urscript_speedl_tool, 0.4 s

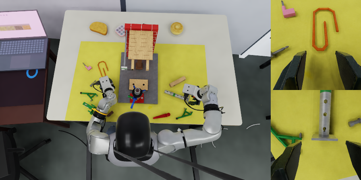R 311 948 248, -23 97 7, 35 1 94, 61. L -168 1000 369, -30 51 81, 94 1 35, 41. Camera 1024, 1 96 30, 100 -1 0

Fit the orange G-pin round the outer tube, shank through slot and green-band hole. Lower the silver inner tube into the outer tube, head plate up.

speedl(in_tool([-0.015, 0.006, 0.004, -0.02, -0.07, 0.02]), a=5) # right
rq_move(61) # right
speedl(in_tool([0.000, 0.000, 0.000, 0.00, 0.00, 0.00]), a=5) # left
rq_move(125) # left
